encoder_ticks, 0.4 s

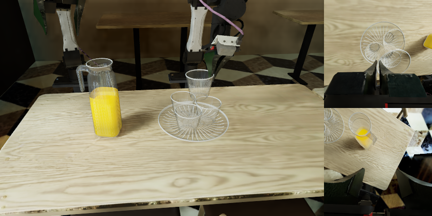R joints 15 70 89 -63 -1 -13, 286 -201 316, 69 20 -70, 41 -90 15, 86. L joints 1 101 97 -61 6 -1, 389 255 190, 41 -11 -90, -2 -99 11, 5. Camera 1065 38 500, -85 7 -53, 9 100 0
2216,2847,3063,1330,2037,1901,86,2058,3202,3147,1355,2120,2039,5

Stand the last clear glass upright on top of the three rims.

2216,2847,3063,1330,2037,1901,87,2058,3194,3131,1339,2146,2029,0
